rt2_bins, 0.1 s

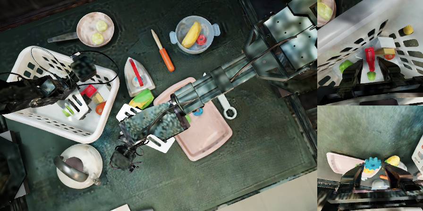R -34 -6 53, 10 -20 -97, 83 56 -3, 54. L 119 160 31, 12 -30 -95, -93 -37 0, 43. Camera -107 6 701, 17 -6 -98, -35 -94 0

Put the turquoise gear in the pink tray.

0 128 128 128 128 129 128 105 128 128 128 128 128 128 79
